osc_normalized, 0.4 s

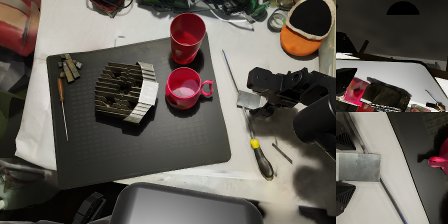R 396 -220 9, 1 21 -98, 100 -6 -1, 65. L 36 196 30, 84 -32 -43, 50 18 85, 26. Camera 151 21 856, 20 2 -98, 16 -99 1

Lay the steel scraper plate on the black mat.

[0.004, 0.001, 0.016, 0.000, -0.010, -0.002, 0.18, 0.000, 0.000, 0.000, 0.000, 0.000, 0.000, 0.53]
